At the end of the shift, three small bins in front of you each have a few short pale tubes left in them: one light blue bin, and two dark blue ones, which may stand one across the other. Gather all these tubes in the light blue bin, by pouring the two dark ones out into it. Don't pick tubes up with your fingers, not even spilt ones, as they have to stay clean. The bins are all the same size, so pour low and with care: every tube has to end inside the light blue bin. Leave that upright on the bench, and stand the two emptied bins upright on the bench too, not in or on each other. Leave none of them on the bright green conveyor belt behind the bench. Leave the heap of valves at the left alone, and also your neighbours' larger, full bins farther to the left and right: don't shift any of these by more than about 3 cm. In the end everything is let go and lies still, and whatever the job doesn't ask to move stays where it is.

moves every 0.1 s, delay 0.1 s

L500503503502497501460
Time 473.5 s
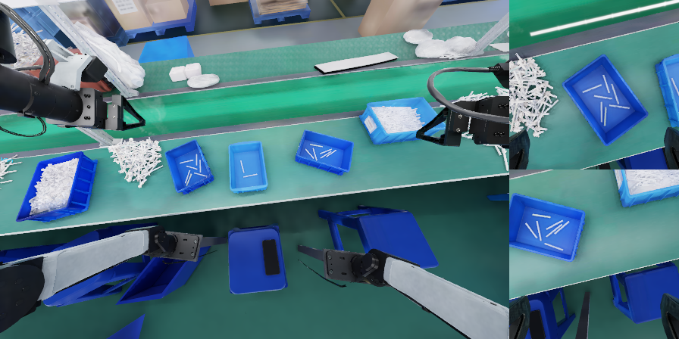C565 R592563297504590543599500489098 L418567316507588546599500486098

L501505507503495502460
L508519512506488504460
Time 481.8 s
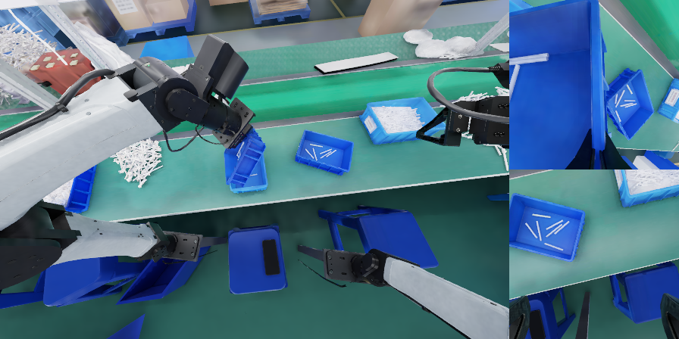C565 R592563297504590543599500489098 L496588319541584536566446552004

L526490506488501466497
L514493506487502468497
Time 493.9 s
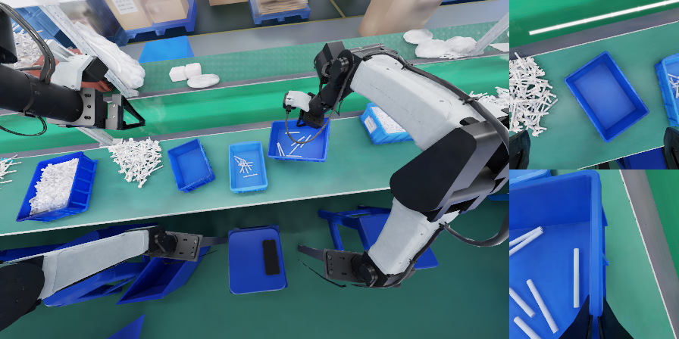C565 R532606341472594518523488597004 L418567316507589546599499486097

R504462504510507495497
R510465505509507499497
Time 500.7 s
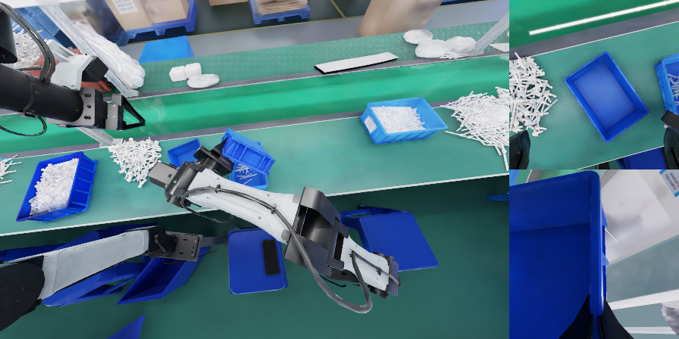C565 R476593317538512592432436537004 L418567316507589546599499486097

hold
R503500502495500502497
R507498504492500504497
R521487511486501510497
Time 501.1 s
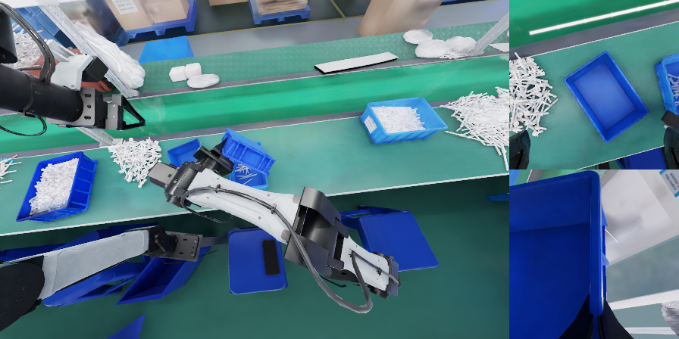C565 R476593317538513592432437537004 L418567316507589546599499486097

R533477517481503516497
R546473525477505523497
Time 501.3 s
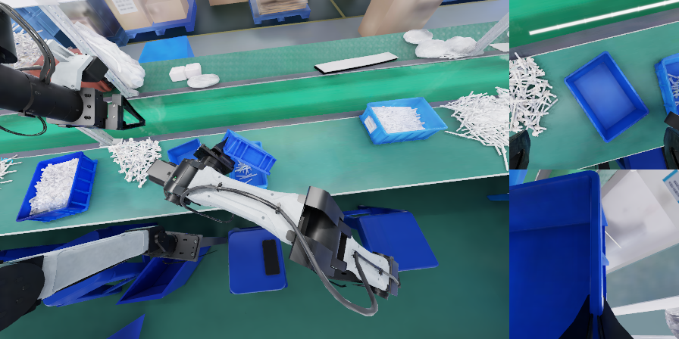C565 R478592317537520591435436541004 L418567316507589546599499486097

R551478527475506527497
R549495526472505531497
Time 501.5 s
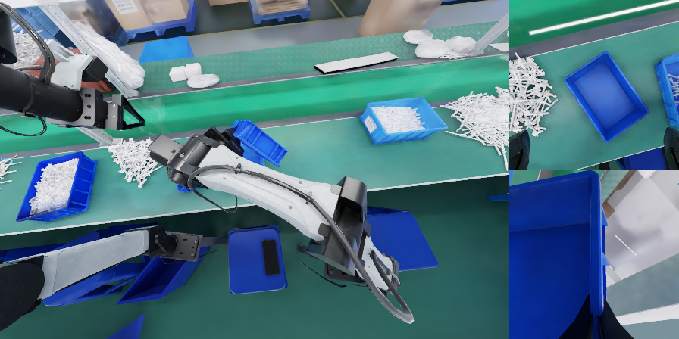C565 R486584322538532587444434550004 L418567316507589546599499486097

R544510523470503533497
R540523522469501536497
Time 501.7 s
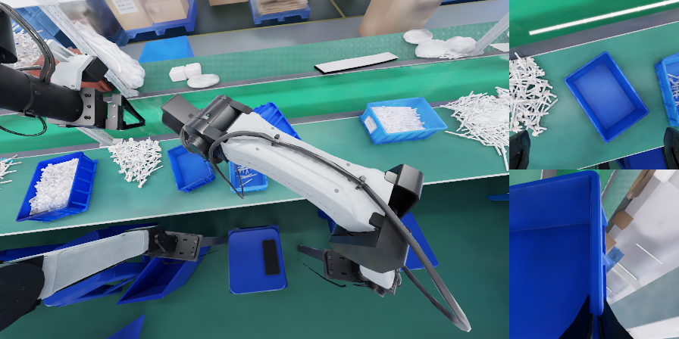C565 R497579327537547581458431559004 L418567316507589546599499486097

R538529522468500539497
R535533521469500542497
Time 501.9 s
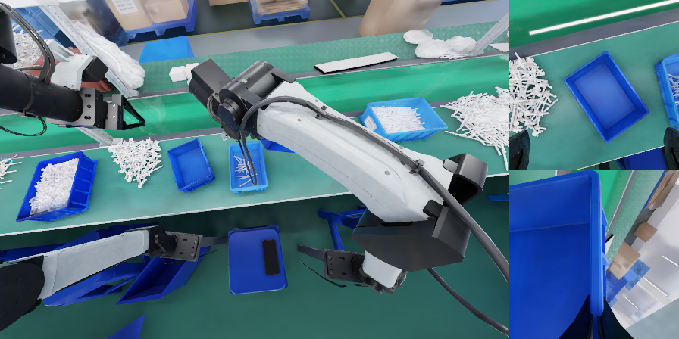C565 R507580331531562572471434570004 L418567316507589546599499486097

R532532520471499544497
R529535515472498545497
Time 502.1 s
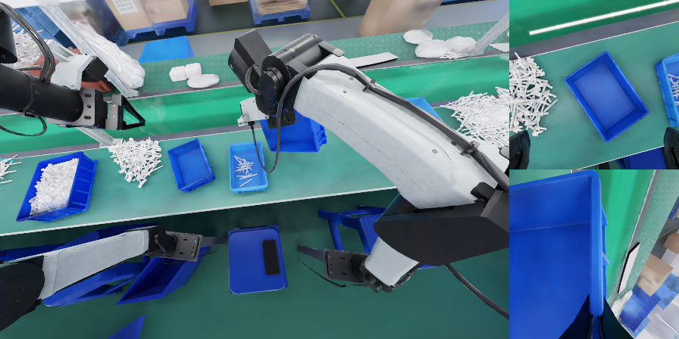C565 R518583336522577560487441580004 L418567316507589546599499486097

R527535513472497546497
R523539510472497548497
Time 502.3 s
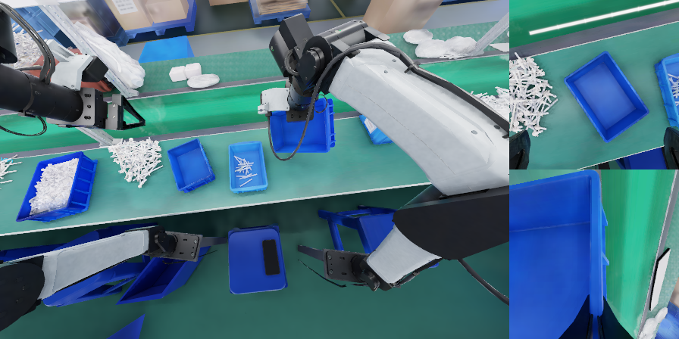C565 R529588338510587549502451587004 L418567316507589546599499486097

R519542507472497548497
R517546501472498549497
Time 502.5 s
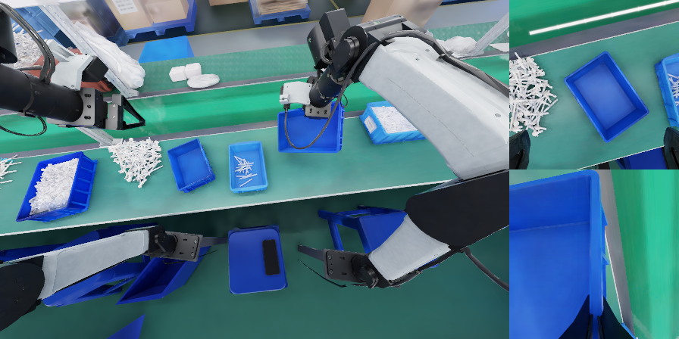C565 R539592341494592538515463592004 L418567316507589546599499486097

R515551498470498550497
R518555495470500551497
